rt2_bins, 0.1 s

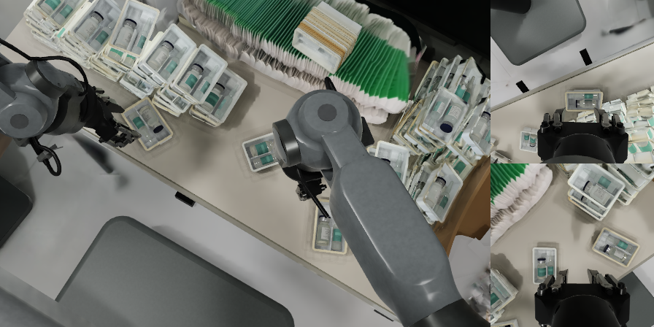R 430 -134 90, 5 7 -100, -62 -78 -9, 39. L 374 169 95, 33 -16 -93, 43 90 0, 58. Camera 144 -200 1095, 26 15 -96, 50 -87 0

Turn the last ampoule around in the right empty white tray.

0 129 128 128 128 128 128 141 128 128 128 128 128 128 89
